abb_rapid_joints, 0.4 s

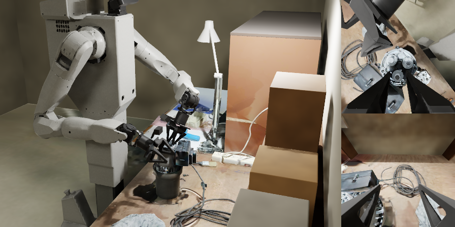R joints 31 -4 -3 125 -4 -27 0, 439 -253 264, 92 -1 -39, -1 -100 1, 89. L joints 45 26 -70 -101 -8 28 78, 405 -118 277, -30 -41 -86, -81 59 0, 36. Camera 950 -1664 1012, -31 89 -34, 94 33 0
T_ROB_R: MoveAbsJ [31.2,-3.7,-2.9,124.8,-3.9,-26.8,0.4], vmax, fine, tool0;
T_ROB_R: g_MoveTo 89.0;
T_ROB_L: MoveAbsJ [44.5,26.2,-69.8,-100.8,-8.3,28.0,77.6], vmax, fine, tool0;
T_ROB_L: g_MoveTo 35.8;

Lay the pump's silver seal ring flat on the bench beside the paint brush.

T_ROB_L: g_MoveTo 29.6;
